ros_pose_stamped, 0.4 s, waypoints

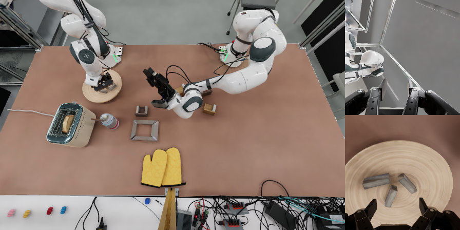R 274 -490 92, -16 -29 -94, 63 -77 13, 84. L 410 -95 406, -34 -58 74, 38 63 67, 44. Camera 828 28 931, -35 -1 -94, 0 100 -1
right_pose: {position: {x: 0.2741, y: -0.4904, z: 0.0917}, orientation: {x: 0.932, y: 0.321, z: -0.124, w: 0.112}}
right_gripper: {position: 0.0836}
left_pose: {position: {x: 0.4095, y: -0.0948, z: 0.4064}, orientation: {x: 0.349, y: -0.095, z: -0.247, w: 0.899}}
left_gripper: {position: 0.0438}

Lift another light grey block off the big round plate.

right_pose: {position: {x: 0.2878, y: -0.5041, z: 0.0963}, orientation: {x: 0.993, y: 0.072, z: -0.090, w: 0.034}}
right_gripper: {position: 0.0835}
left_pose: {position: {x: 0.4096, y: -0.0949, z: 0.4064}, orientation: {x: 0.348, y: -0.094, z: -0.247, w: 0.899}}
left_gripper: {position: 0.0444}
